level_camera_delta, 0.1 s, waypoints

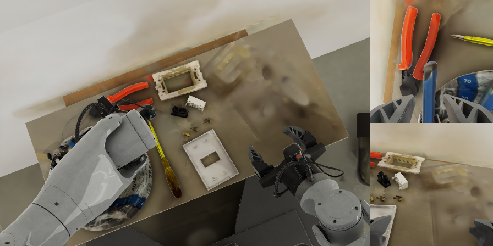R 185 1136 225, -39 58 71, 87 -3 50, 79. L -148 1174 277, -15 92 35, 52 37 -77, 26. Camera 1276, 0 97 23, 100 0 0

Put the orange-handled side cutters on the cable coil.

L520500515495519509499
